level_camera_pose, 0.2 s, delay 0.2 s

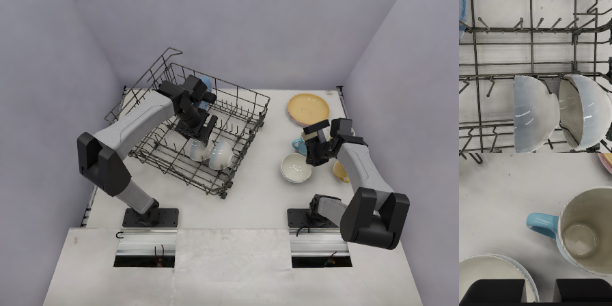R 312 782 396, -29 86 42, 89 9 44, 2. L -121 679 428, 22 96 19, 88 -11 -47, 74. Camera 855, 0 87 49, 100 0 0
R578695349471586542589509544002 L470670357522596519588489453074

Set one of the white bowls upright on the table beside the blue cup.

R577699350470585543589510544000 L470670357522596519588490453074
